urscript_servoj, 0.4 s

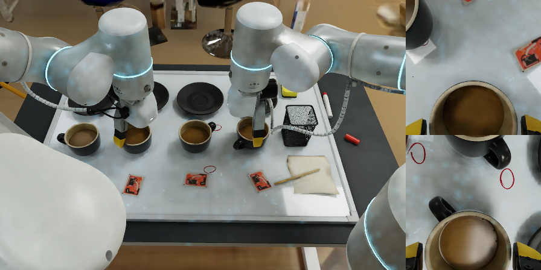R joints -91 51 -15 100 -92 17 43, 723 -135 57, 0 0 -100, 100 10 0, 97. L joints 114 56 24 104 75 40 4, 716 213 58, 0 0 -100, -74 67 0, 97. Camera 68 42 831, 64 -3 -77, -3 -100 1
servoj([-1.5960, 0.8963, -0.2658, 1.7384, -1.6025, 0.3020, 0.7428]) # right
rq_move(71) # right
servoj([1.9903, 0.9844, 0.4201, 1.8135, 1.3165, 0.6940, 0.0713]) # left
rq_move(71) # left

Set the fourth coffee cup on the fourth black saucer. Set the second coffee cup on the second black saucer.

servoj([-1.6084, 0.9081, -0.2372, 1.7510, -1.5921, 0.2811, 0.7412]) # right
rq_move(149) # right
servoj([2.0045, 1.0028, 0.3957, 1.8288, 1.3073, 0.6766, 0.0833]) # left
rq_move(148) # left
